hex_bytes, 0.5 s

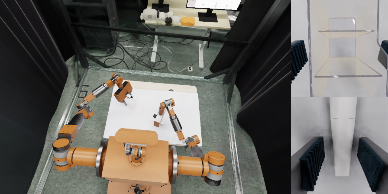R 124 1329 548, -1 100 0, 41 0 91, 36. L -134 1267 713, 29 94 -19, -52 -1 -85, 78. Camera 1354, 1 86 51, 100 -1 0

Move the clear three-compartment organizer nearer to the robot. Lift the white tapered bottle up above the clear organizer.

7F18068777F47F07FDB417CD7FE87E8188098063C9
